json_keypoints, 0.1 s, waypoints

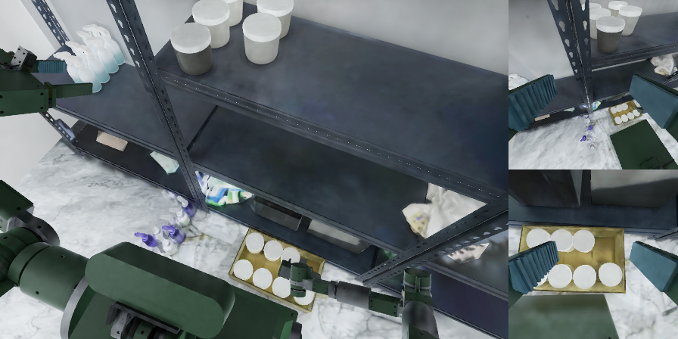R 332 -203 313, 49 -1 -87, -2 -100 0, 86. L 330 386 1154, 78 -28 -56, -34 -94 0, 86. Camera 37 -109 1578, 46 17 -87, 34 -94 0
{"right": {"points": [274.1, -201.9, 418.1, 333.5, -149.8, 313.3, 331.4, -255.8, 313.1]}, "left": {"points": [236.1, 419.6, 1221.5, 311.5, 336.3, 1153.8, 347.5, 436.1, 1154.1]}}

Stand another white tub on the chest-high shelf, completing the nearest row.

{"right": {"points": [266.3, -179.0, 358.3, 327.3, -133.0, 251.7, 313.4, -238.1, 251.1]}, "left": {"points": [235.1, 419.4, 1221.5, 311.5, 336.6, 1154.3, 346.5, 436.7, 1154.5]}}
